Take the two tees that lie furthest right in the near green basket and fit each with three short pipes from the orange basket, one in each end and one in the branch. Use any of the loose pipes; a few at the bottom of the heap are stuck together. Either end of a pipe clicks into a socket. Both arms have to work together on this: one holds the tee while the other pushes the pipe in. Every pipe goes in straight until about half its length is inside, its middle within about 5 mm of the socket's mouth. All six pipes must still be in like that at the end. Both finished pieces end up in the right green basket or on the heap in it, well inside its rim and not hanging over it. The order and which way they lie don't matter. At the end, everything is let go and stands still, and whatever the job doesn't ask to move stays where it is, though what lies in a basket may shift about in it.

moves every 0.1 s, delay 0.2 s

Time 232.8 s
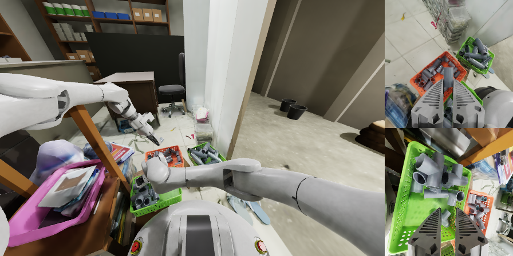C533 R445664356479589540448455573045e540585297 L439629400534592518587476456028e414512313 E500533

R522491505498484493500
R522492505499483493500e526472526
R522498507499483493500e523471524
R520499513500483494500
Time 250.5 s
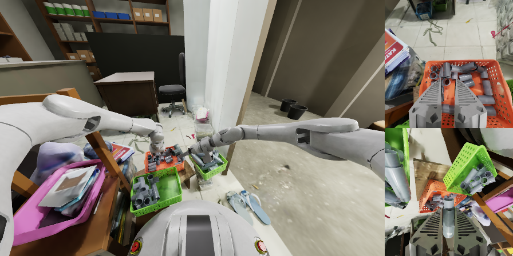C533 R478643385425562521448463423036e595558309 L431663407477590538594510534042e423526319 E500533

R500503501 L499506498
R501503500 L500504496
R501503500 L499502496
R501503499 L499502496
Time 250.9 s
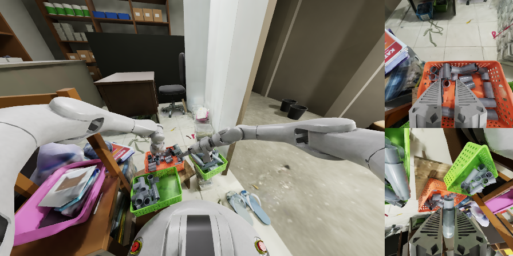C533 R477643385424562521450465421036e594558309 L431664408476589538593510535042e425528319 E500533

R502502499 L499502496
R501501500 L499502496
L499502497
L499501498
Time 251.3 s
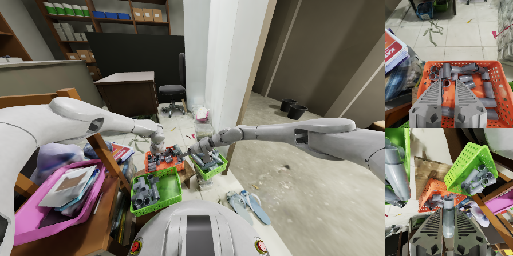C533 R478643385424562521450465421036e594558309 L431664408476589538593510535042e425528319 E500533

L499501498
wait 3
L499502501
L498503504499499501500
L497504506499499502500
L499505506499500502500
L500505505499500502500
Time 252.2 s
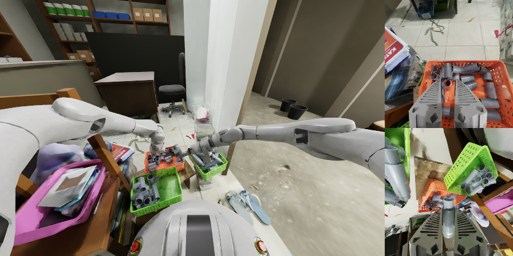C533 R478643385424562521450465421036e594558309 L429665407475590537593511536042e426528320 E500533

L500504505
L500504505499500502500
L500504506e518508504
L501504506499500502500
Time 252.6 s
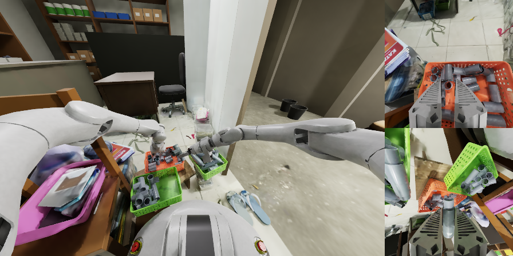C533 R478643385424562521450465421036e594558309 L428667409472589535592515536042e431531321 E500533

L500503508499500502500
L502502505
L502505502
L501506503
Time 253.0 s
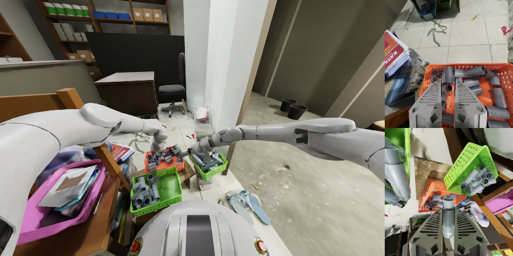C533 R478643385424562521450465421036e594558309 L427668411469589534591519536042e437534322 E500533

L501507503500500500500
L501507503
L501507503499500500500
L501507503
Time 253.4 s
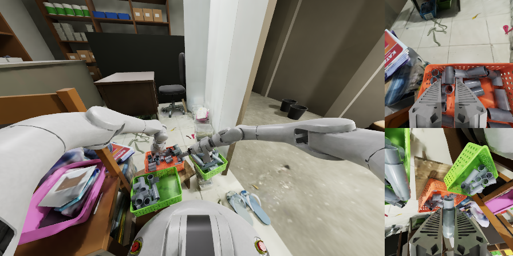C533 R478643385424562521450465421036e594558309 L426670412468589533591519536042e439536322 E500533

L502507503
L502508503500500500500
L501507503
L502507502
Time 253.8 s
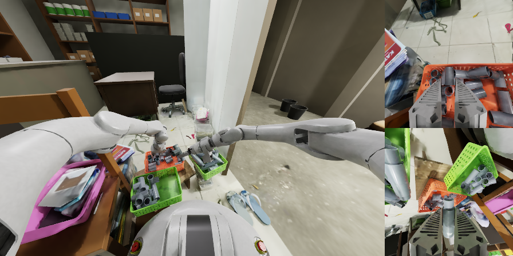C533 R478643385424562521450465421036e594558309 L425672413467589532591520536042e443540322 E500533

L501505502
L502502502
L502501502
L502500502
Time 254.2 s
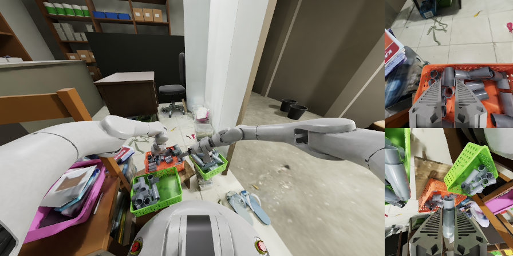C533 R478643385424562521450465421036e594558309 L425674413467589532591521536042e446543322 E500533

L502501501
L502501501
L501500502
hold
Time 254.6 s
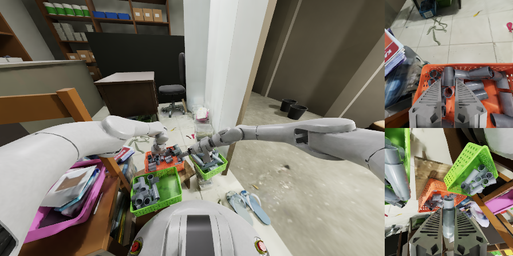C533 R478643385424562521450465421036e594558309 L425674413467589532591520536042e446543322 E500533

hold
hold
hold
L501500500500500500460
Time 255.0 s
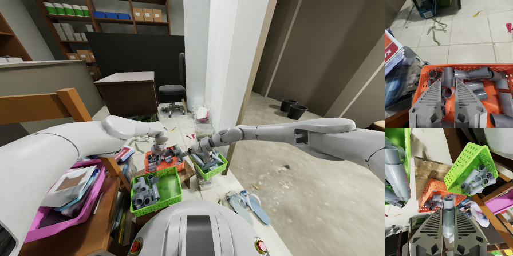C533 R478643385424562521450465421036e594558309 L425674414467589532591520536042e446543322 E500533

L501500501500501500460
L500500501500501500473
L500500501500500500473
L503492497500500500473
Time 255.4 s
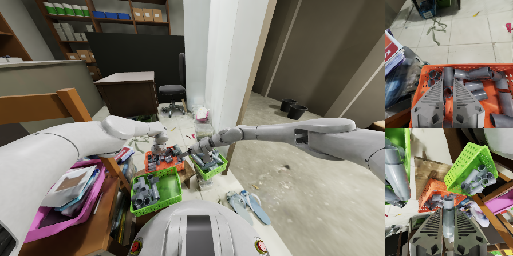C533 R478643385424562521450465421036e594558309 L425674414468589532591520536028e446543322 E500533

L506484493
L508472492500501499490
L509466490500503499490
L513461482498508497490
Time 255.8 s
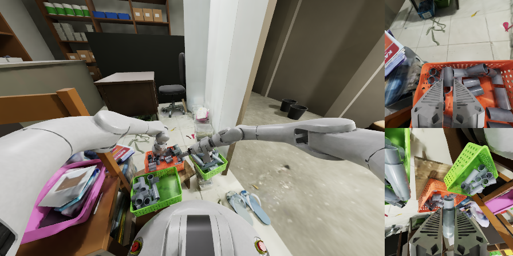C533 R478643385424562521450465421036e594558309 L428671411468589532592520534028e441537322 E500533

L516460474496512496490
L516461469495515496490e458457485
L518466464495516495490e461463482
L516473466495515495490
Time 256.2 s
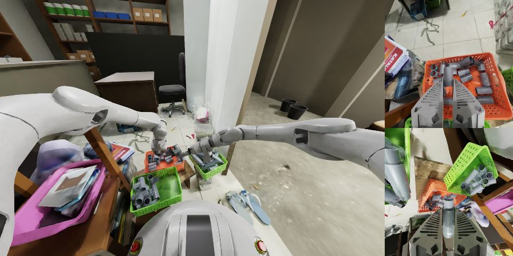C533 R478643385424562521450465421036e594558309 L435657402476592532596518521028e428521320 E500533

L514477471496514496490
L511482477496511497490
L511483475496511497490
L513482473496512497490
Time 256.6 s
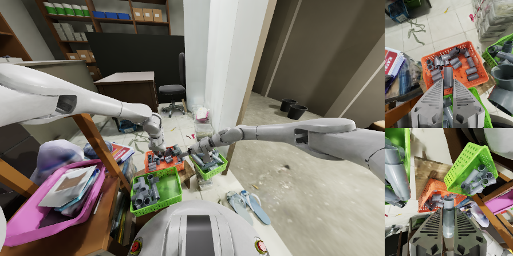C533 R478643385424562521450465421036e594558309 L442648391487595530599513501028e417510314 E500533

L512483474496511497490
L512483475496511497490
L512484475497510497490
L511485477497509497490e485494488
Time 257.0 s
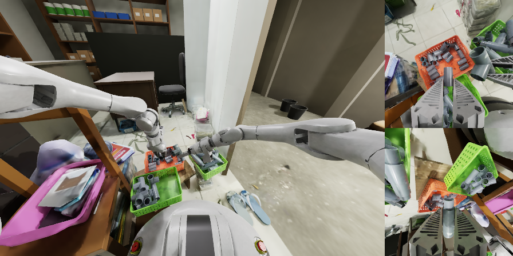C533 R478643385424562521450465421036e594558309 L448641379497597525598508483028e411503309 E500533

L508488481497507498490e488497490
L510492488498505498490
L511495493499504499490
L511495496499503499490
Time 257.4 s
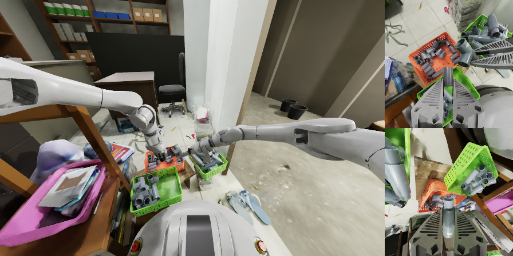C533 R478643385424562521450465421036e594558309 L453636371503598521596503472028e407500305 E500533

L510496497
L508496497499502499490
L507497497
L507497498499502500490
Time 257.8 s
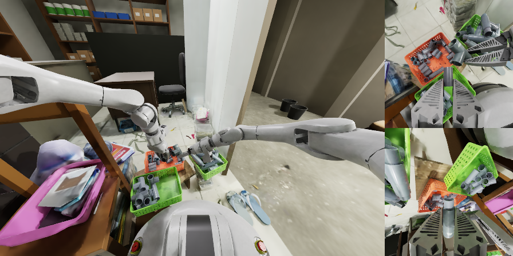C533 R478643385424562521450465421036e594558309 L456634369505598520595502468028e408500305 E500533

L507497498
L507497497499502499490
L504498498
hold
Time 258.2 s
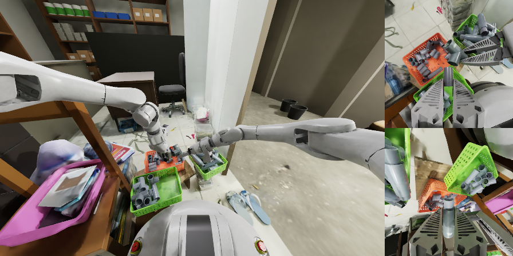C533 R478643385424562521450465421036e594558309 L459633369506598519594501466028e409499305 E500533

hold
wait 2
L501502504501501499490
L502504507502503498490
L503506507503503498490
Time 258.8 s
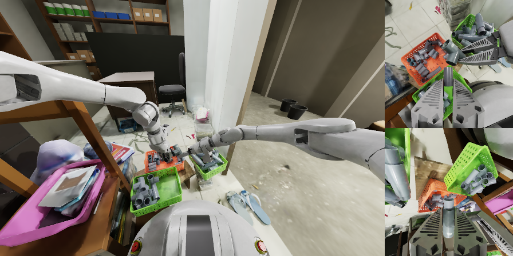C533 R478643385424562521450465421036e594558309 L460633368507598519593500464028e409499305 E500533

L502506504502502498490
L505504503
L507503504
L507502503500502499490
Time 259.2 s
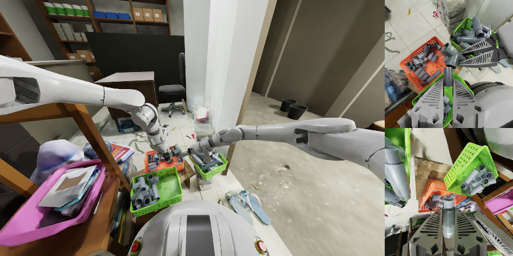C533 R478643385424562521450465421036e594558309 L460634371510597522592500461028e408500305 E500533

L508502500499505499490
L503502500499511498490
L499503501499515498490
L498503502498516497490
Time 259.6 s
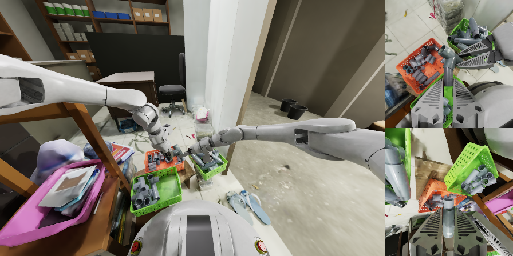C533 R478643385424562521450465421036e594558309 L463634372512597521589498455028e409501306 E500533

L498503503498516497490
L499503505498512498490
L500503506498507499490
L501503505499504499490e502507504
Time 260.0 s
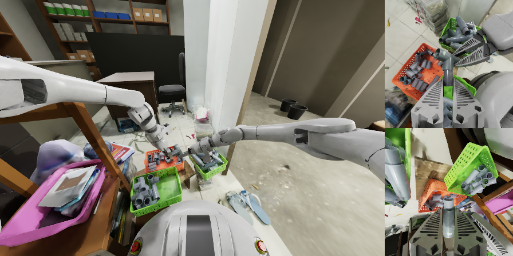C533 R478643385424562521450465421036e594558309 L462634374519597517578496438028e409501306 E500533

L503504505e502508504
L505505505
L506504506
L506503507
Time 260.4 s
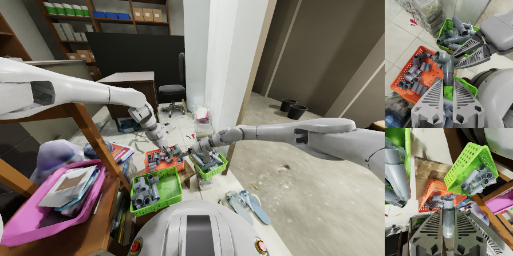C533 R478643385424562521450465421036e594558309 L463635377522596514573493432028e411503308 E500533

L505504507
L506503506
R498499497 L506502506
R497499497 L506502507
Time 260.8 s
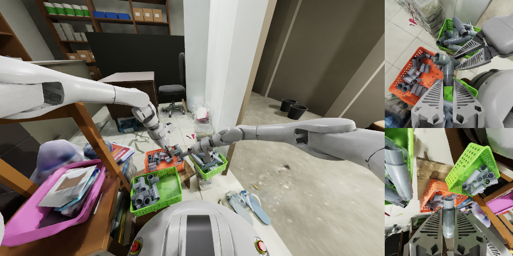C533 R479644386425562522449466421036e594558309 L464636379522597514573493432028e413504310 E500533

R497499498 L505502508
R496499497 L504502507
R495498495 L502501505
R495498494 L502501504
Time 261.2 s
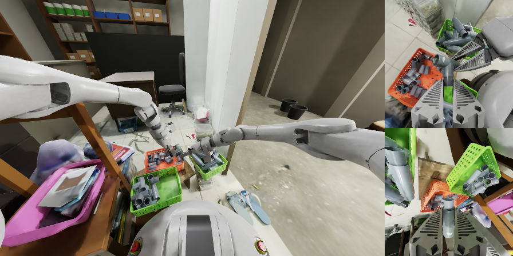C533 R479644387425563522448466421036e594558309 L466636380522597513573493432028e416505312 E500533

R495498494 L501501503
R494498494 L501500503
R494498494 L501500504
R494498494 L502500504
R494498494 L501501503
R494498494 L501500504
R497499497 L501500502501500500539
R500501500500500500490 L500500500500500500539
L496489497500501500534
R501501502 L492477493500501500508
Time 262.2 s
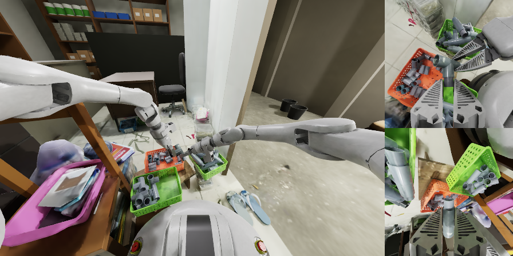C533 R479644386425562522449466421036e594558309 L466636380521597513573493432045e416504312 E500533

L486469491500507505500
L483468490500513509500
L490479494500509507500
R503490500500500501490 L488491500500510507500
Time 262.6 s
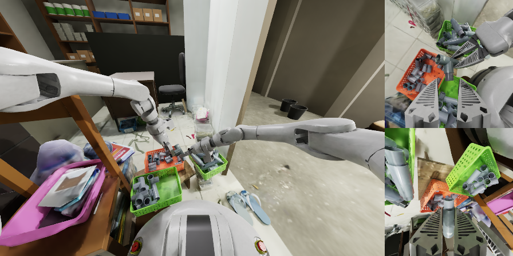C533 R479644386425563522449466421036e595558309 L462627378518598512569496428065e415499309 E500533

R506480499500499501490 L479499503500514510500
R509473493500498502490 L481507508500516511500
R509470487501498503490 L487514513500517511500
R507478477501498504490 L491519513500517511500
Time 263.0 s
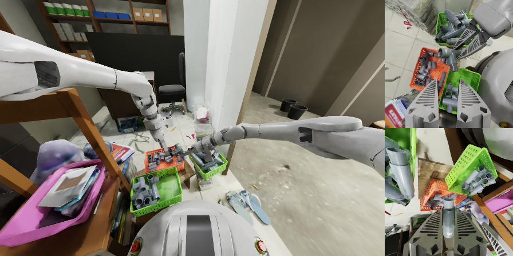C533 R480640385424562521450466420036e597556308 L454624378507599510555504417065e419495309 E500533

R506487471501498504490 L494521511499517511500
R505496467501498504490 L495522510499517510500
R504501466501497504490 L495522510499518510500e522513511
R504505465501497504490e518512477 L494522509499518511500
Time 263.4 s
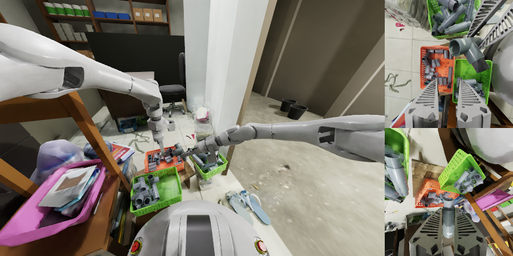C533 R482632375420558518455464418036e606554303 L449630384493599509534511407065e430496314 E500533

R503505465501497505490e517513476 L493523508499517511500
R502507463500498505490 L494522508499517511500
R502506463500497504490 L494522509499517511500
R499507465501497504490 L494522509499517511500
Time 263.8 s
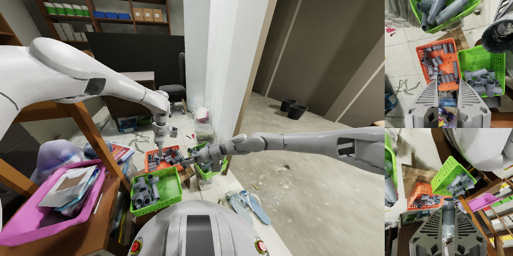C533 R483633361416553516461463416036e613557294 L444638388480597512509514401065e439501318 E500533

R496508466501498504490 L494523508499517510500
R486512472500498504490 L494523508499517510500
R479514479500498504490 L493524509499518511500
R471516489500497504490 L493525510499518511500
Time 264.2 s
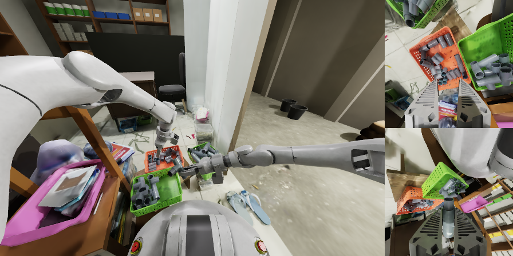C533 R483636348413548513466462414036e617559288 L440644393469594517487514402065e446506320 E500533

R468518497500498503490e478525510 L493526510498517511500
R479510500e485518506 L492528511498517511500
R492506496 L492528510499516510500e509529503
R500503500 L496522504499511506500e503520502
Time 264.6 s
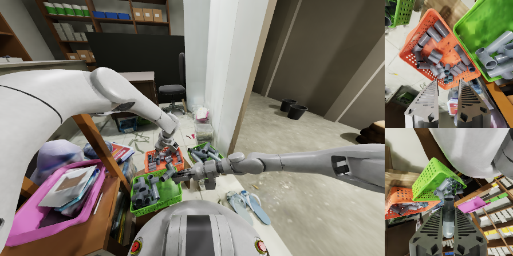C533 R472641344411544511470461413036e612566290 L435653399458587526460508409065e454515321 E500533

R500501502 L496520501498505503500
L495517504499504502500
L495517502499504502500
L496515501499503501500
